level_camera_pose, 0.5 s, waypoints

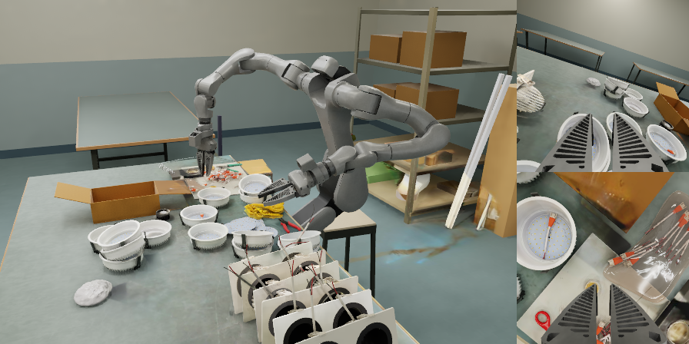R -250 738 2013, -3 100 -3, -85 0 53, 22. L 22 627 1447, -89 33 -31, -41 -30 86, 35. Camera 823, 0 34 94, 100 0 0
R437685753497600497415500553022 L505657612411533469459470586035

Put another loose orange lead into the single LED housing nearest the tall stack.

R435691765497600495413500550023 L505657612411533468458470586036
